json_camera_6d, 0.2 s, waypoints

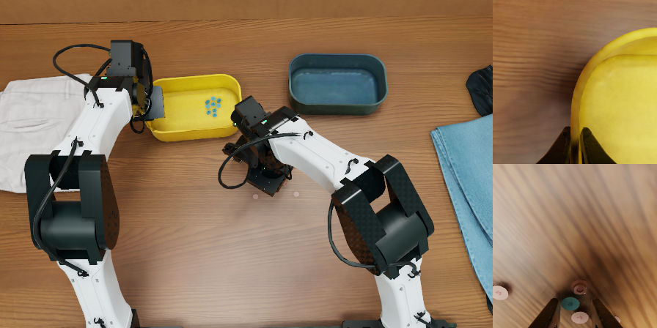R 54 35 938, 2 37 93, 53 -79 30, 19. L -222 -123 959, -4 -3 100, 99 -10 3, 4. Camera 905, 0 -35 -94
{"right": {"position": [0.054, 0.035, 0.938], "rotation": [-0.846, -0.489, 0.214, 0.533, -0.791, 0.299], "gripper": 0.019}, "left": {"position": [-0.222, -0.123, 0.959], "rotation": [-0.096, -0.995, -0.029, 0.995, -0.097, 0.034], "gripper": 0.004}}

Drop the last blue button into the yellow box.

{"right": {"position": [0.053, 0.036, 0.939], "rotation": [-0.838, -0.501, 0.218, 0.546, -0.784, 0.296], "gripper": 0.012}, "left": {"position": [-0.222, -0.123, 0.960], "rotation": [-0.096, -0.995, -0.030, 0.995, -0.097, 0.033], "gripper": 0.001}}
